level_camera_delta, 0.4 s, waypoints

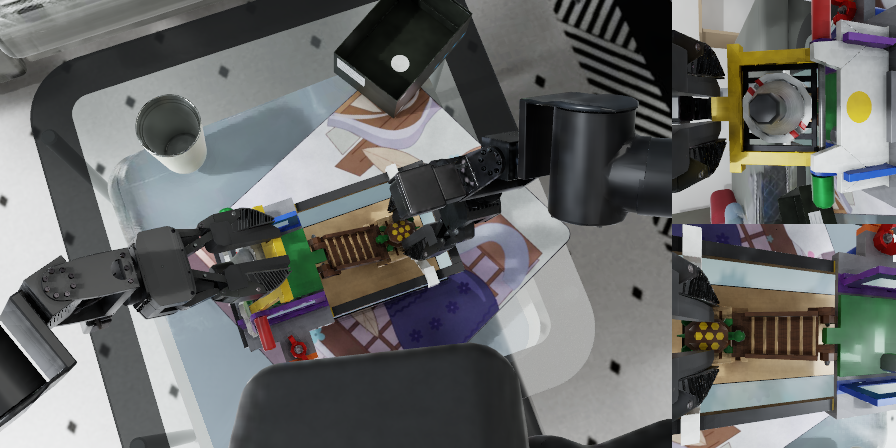R 90 1073 226, -45 88 -15, -33 -1 94, 25. L -69 909 169, 83 49 28, -32 1 95, 22. Camera 1174, 0 98 21, 100 0 0

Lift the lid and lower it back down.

R500499499498500506475 L500500500500500500478
